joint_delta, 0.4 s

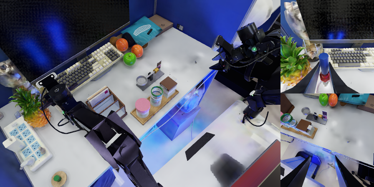R joints 2 51 50 -49 -16 -19, 255 -247 184, 58 28 -76, 44 -90 0, 55. L joints 8 114 77 23 2 0, 593 392 160, 95 11 -29, 12 -99 2, 22. Camera 18 368 766, 44 -35 -83, -62 -78 0

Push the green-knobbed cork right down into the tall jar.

R500500500500500500501 L500501503492499503529
